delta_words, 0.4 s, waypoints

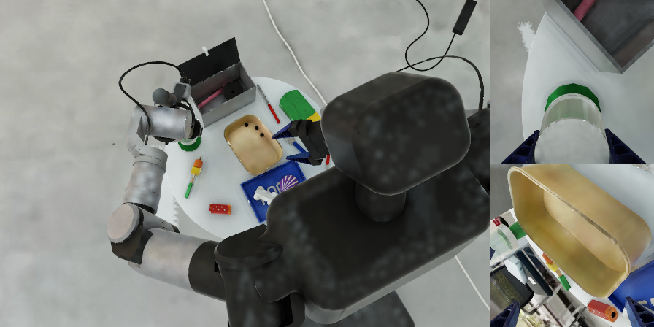R 101 1266 412, -76 64 10, 52 70 -48, 79. L -164 1277 469, 8 94 34, 98 -1 -20, 50. Camera 1377, 0 96 28, 100 0 0

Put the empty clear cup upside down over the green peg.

R right 4 down 2 near 1 tipaway 4 ccw 2 tipright 2 open 1 L left 1 down 21 near 2 tipaway 0 close 42
